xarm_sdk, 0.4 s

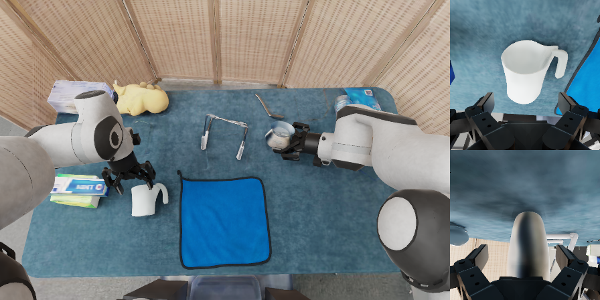R 620 -158 43, 30 84 -45, -94 33 0, 85. L 384 304 110, -49 -12 -87, 23 -97 0, 85. Camera 241 -3 866, 36 4 -93, 7 -100 -2
right.set_servo_cartesian([619.6, -157.9, 43.2, -179.8, 63.4, -109.4])
right.set_gripper_position(850)
left.set_servo_cartesian([384.1, 304.2, 109.6, 179.9, 30.1, 13.3])
left.set_gripper_position(847)

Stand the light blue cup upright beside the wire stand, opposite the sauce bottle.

right.set_servo_cartesian([610.6, -179.1, 61.3, -180.0, 63.3, -109.4])
left.set_servo_cartesian([383.7, 304.7, 110.6, 179.9, 30.0, 13.4])
